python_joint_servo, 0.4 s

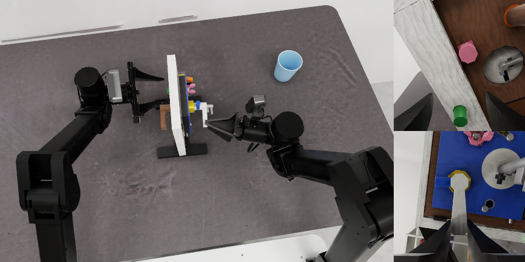R joints 13 114 45 77 -61 88, 381 -63 164, 29 96 6, 15 2 -99, 16. L joints -10 147 105 39 83 28, 520 49 122, -4 -100 0, -92 3 -40, 57. Camera 149 -6 747, 35 -4 -94, -14 -99 -1
right.servo_j([0.224, 1.993, 0.792, 1.344, -1.059, 1.545])
right.gripper.move(0.016)
left.servo_j([-0.173, 2.573, 1.829, 0.678, 1.456, 0.485])
left.gripper.move(0.057)

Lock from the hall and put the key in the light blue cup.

right.gripper.move(0.000)
left.servo_j([-0.180, 2.624, 1.928, 0.623, 1.460, 0.084])
left.gripper.move(0.058)
